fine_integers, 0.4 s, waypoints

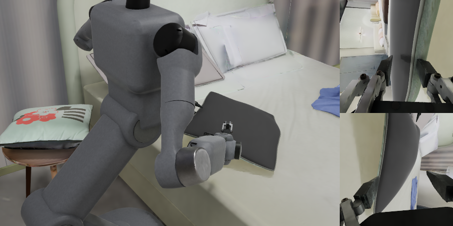R 327 -84 164, 66 63 -41, 30 28 91, 87. L 437 237 122, 54 -80 -25, -14 20 -97, 40. Camera -640 -1130 999, 49 74 -46, 83 -56 0
32701,-8382,16380,9171,21467,13919,8687,43678,23680,12217,-6591,21340,-16575,3973

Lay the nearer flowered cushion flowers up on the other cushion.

32688,-8365,16373,9171,21468,13923,8802,43857,23415,17304,-6713,21760,-16052,0
